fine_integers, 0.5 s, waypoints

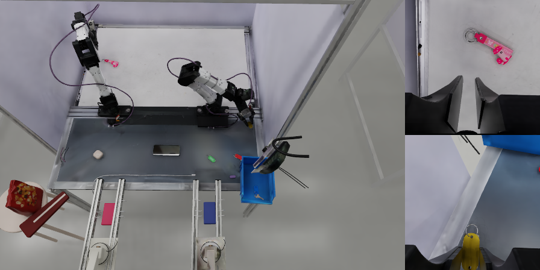R -114 -517 68, -67 -46 -58, -40 88 -25, 22. L 390 451 156, 41 8 -91, 19 -98 0, 16. Camera -867 -251 1406, 45 1 -89, 1 -100 0
-11381,-51722,6842,3308,-22188,5089,2167,38955,45147,15603,-30182,-2881,-6530,1583

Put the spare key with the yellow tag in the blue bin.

-12342,-51263,10733,2914,-22075,5118,58,38940,45145,15596,-30192,-2883,-6505,1664
